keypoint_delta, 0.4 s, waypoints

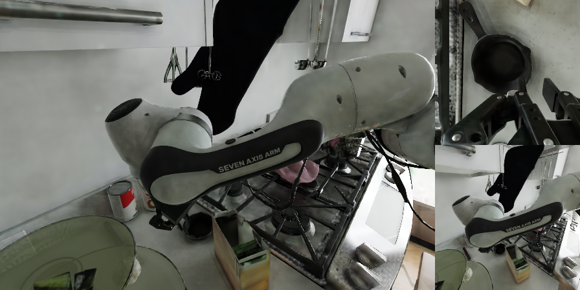R -99 427 420, 17 96 22, -57 28 -77, 25. Camera 503, -1 43 90, 100 1 0

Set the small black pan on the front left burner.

R500515503510499491510499491
